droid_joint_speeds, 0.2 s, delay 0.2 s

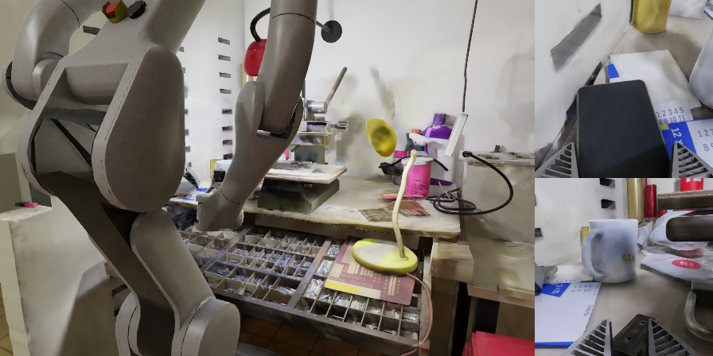R joints -68 -3 -52 -54 -8 41 -31, 324 146 17, 89 43 -17, 43 -90 -4, 28. L joints 98 -4 -10 -133 -15 38 11, 354 342 33, 70 21 -68, 32 -95 4, 78. Camera -619 -460 320, 88 43 -21, 43 -90 -1

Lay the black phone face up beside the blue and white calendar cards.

[-0.68, -0.53, 0.08, -1.23, -0.03, -0.69, 0.06, 0.85, 0.51, 0.31, 0.21, -0.15, 0.21, -0.31, -0.24, 0.43]
